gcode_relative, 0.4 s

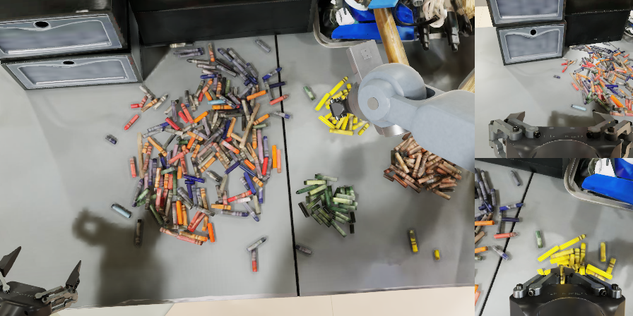R 561 -211 34, 31 8 -95, 26 -97 0, 6. L 299 317 133, 77 -25 -58, -30 -96 2, 103. Camera 125 20 1190, 29 -2 -96, -7 -100 0

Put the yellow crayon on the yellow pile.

T1 G91 G1 X-0.3 Y-0.6 Z-8.0 A0.0 B0.0 C0.1 S0.0
